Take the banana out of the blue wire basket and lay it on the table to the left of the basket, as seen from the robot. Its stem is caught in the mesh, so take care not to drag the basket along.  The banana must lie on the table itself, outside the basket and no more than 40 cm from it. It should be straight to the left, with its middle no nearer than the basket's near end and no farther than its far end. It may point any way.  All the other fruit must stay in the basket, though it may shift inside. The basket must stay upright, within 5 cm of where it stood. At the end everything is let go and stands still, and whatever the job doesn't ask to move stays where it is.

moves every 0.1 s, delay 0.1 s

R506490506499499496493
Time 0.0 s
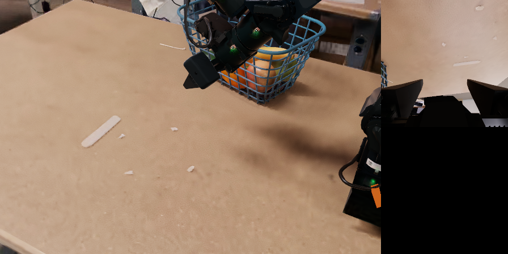C538 R507615432445577532442493419080

R511480511498497493493
R522475522497495489488
R529475530497494486492
R537478540497493484488
R540483542496493482491
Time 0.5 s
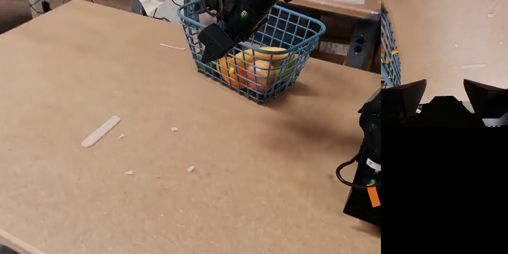C538 R518603444460588525448500415064

R542490546495493482487
R542494545495492482492
R543501547496493482495
R543503548496493482500
R542513546495493482500
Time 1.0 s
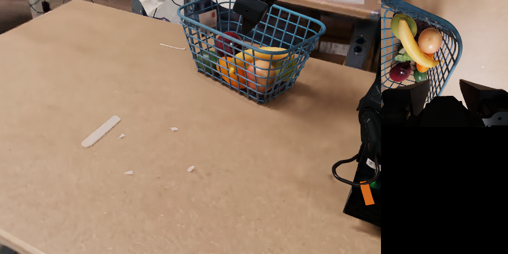C538 R540602468486598514460507409052

R541518545495493483500
R532527536496493484500
R525532528497494486500
R513532516497496489500
R507527508498497492500
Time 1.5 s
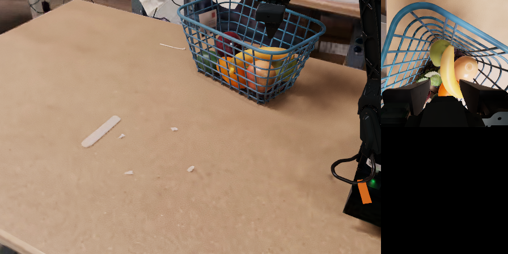C538 R555615484511599506471509405052

R502514503499498496500
R501505500
hold
hold
hold
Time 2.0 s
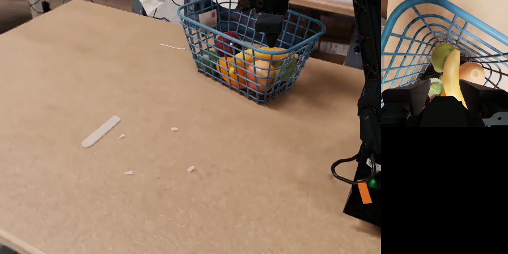C538 R555619484514599505473509404052

hold
R501507495500501500500
R502514490500502499500
R501518492
R500518498
R500514500
R501510500
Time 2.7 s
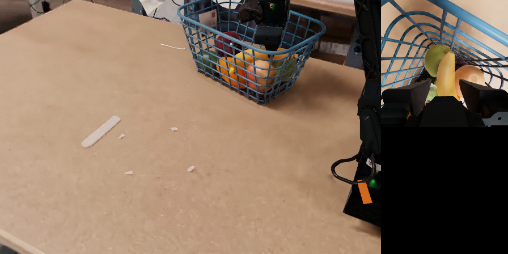C538 R555626482514599505472509404052

R500505500500501500460
R500502500500501500460
R501500500500500500461
R500500500500500500469
R500501500500500500470
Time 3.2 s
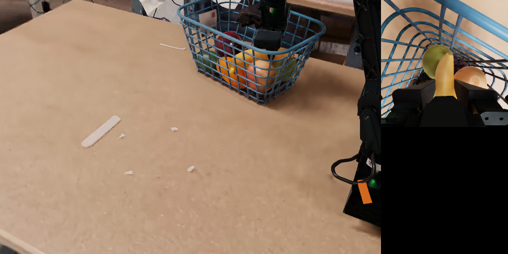C538 R556627482514599505471509405031

R500501500500500500470
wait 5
R502497503
R504495507
R508490512
R509486515
R507477511503500504490
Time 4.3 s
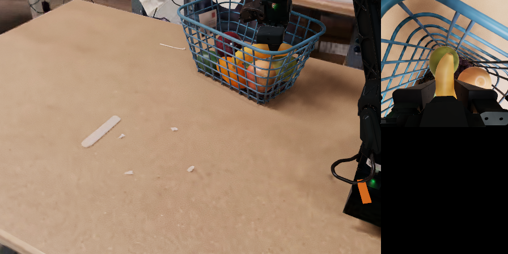C538 R558624486514599505471509405031

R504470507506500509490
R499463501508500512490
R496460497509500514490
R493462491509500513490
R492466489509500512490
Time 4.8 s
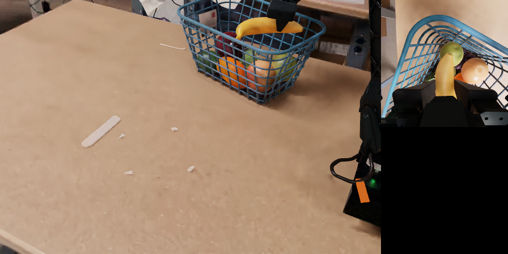C538 R558607486495598518468515406026

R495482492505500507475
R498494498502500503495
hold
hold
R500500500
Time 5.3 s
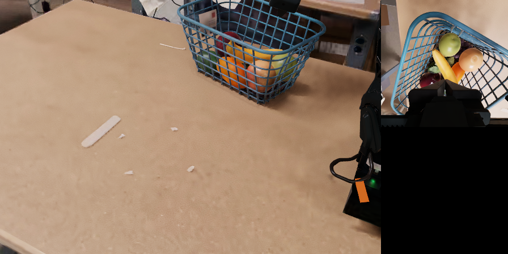C538 R556602484489597522468518407000

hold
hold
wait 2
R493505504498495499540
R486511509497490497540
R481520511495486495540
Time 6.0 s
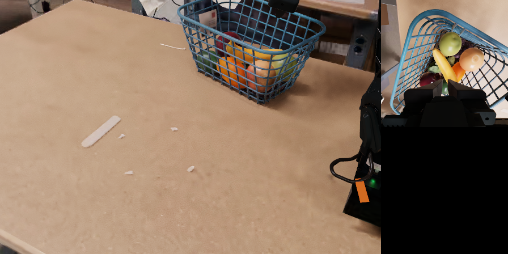C538 R554604486489597520473516405029

R481525512495484494535
R480532513494481494522
R478535513493479494510
R481536512493479493500
R483535512494480493500
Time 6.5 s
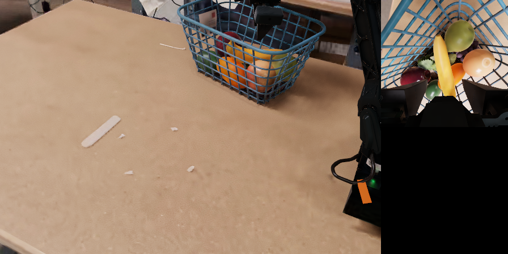C538 R544620492495600506507507400064

R489533508495484495500
R493530505496489497500
R497525502498494498500
R499521501
R500516500
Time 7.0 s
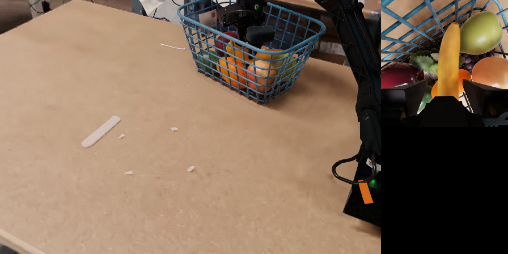C538 R540634494500600501524500403064

R500511500
R500505500500500500460
R500502500500500500460
R500501500500500500460
R500501500500500500462
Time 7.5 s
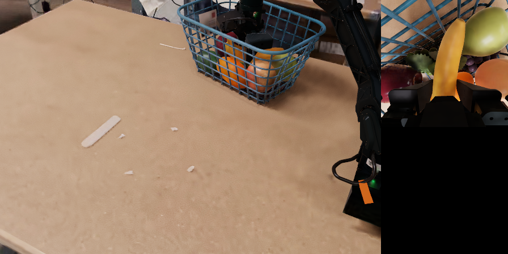C538 R540636494500600501524501403039

R500501500500500500463
R500501500500500500463
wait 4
R500493499
R500485499
R500475499
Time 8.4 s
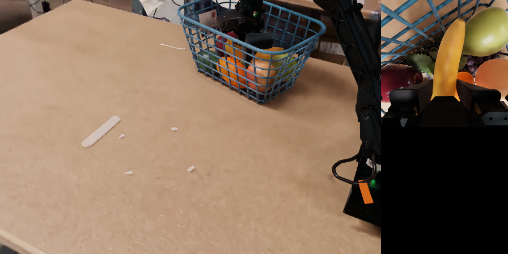C538 R540634494500600501524501403038

R499469499
R498461499504500502490
R497456498507500503490
R497454497508500504490
R496454495507500504490
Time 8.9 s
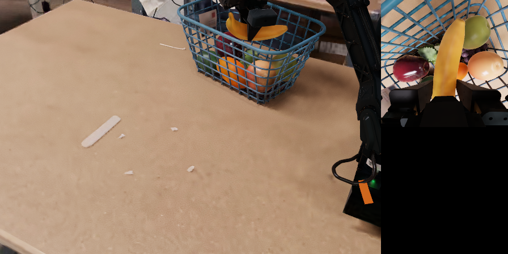C538 R539615493497600508524508403038

R496459495506500503490
R497463496506500503490
R499479497503500502490
R500492499
hold
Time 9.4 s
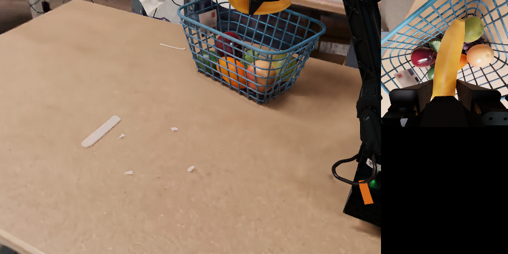C538 R538602492493599514524515404038

hold
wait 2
R491497488
R484495477
R476493465
R473493461
